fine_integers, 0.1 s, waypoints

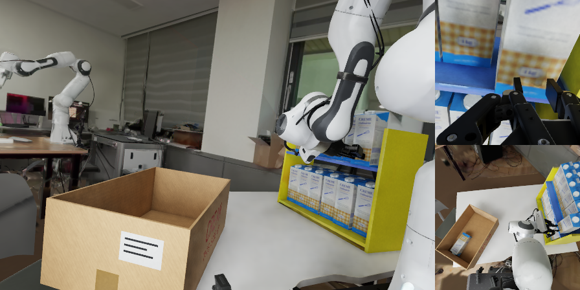R 478 -346 324, 4 -98 -21, -98 -7 16, 33. Camera -176 382 359, 96 -29 -7, -28 -95 12
47782,-34580,32411,14772,-12041,10164,3348

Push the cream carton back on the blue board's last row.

49166,-36911,33189,14607,-12269,10597,3363
